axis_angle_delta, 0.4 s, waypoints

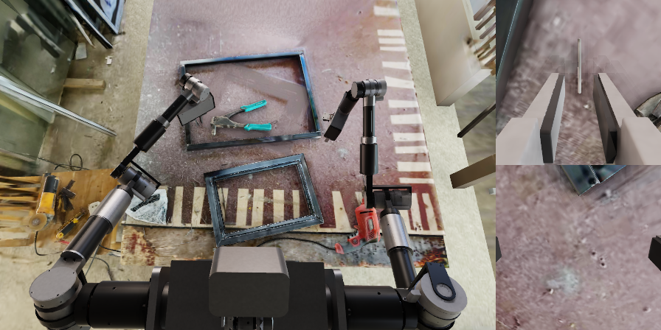R 596 -323 98, 0 0 -100, 90 -44 0, 82. L 655 208 29, -1 0 -100, 56 -83 0, 15. Camera 75 8 1193, 32 -1 -95, 2 -100 1

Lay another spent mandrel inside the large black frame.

right position: 0.0 0.0 0.0; rotation: -0.89 0.41 0.21 0.1; gripper: 8.2
left position: -7.2 1.0 2.2; rotation: -0.02 -0.03 -1.00 9.5; gripper: 1.5
